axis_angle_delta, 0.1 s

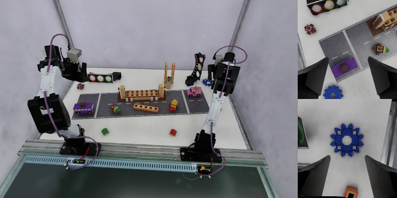R 560 -467 78, 76 12 -64, 16 -99 0, 70. L 296 340 250, 78 -25 -57, -32 -95 -2, 80. Camera -459 -83 819, 72 5 -69, 6 -100 -1

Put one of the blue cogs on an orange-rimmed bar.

right position: 0.0 0.0 -0.1; gripper: 7.0
left position: -0.8 0.8 -1.1; rotation: 0.06 0.71 0.70 5.0; gripper: 8.0
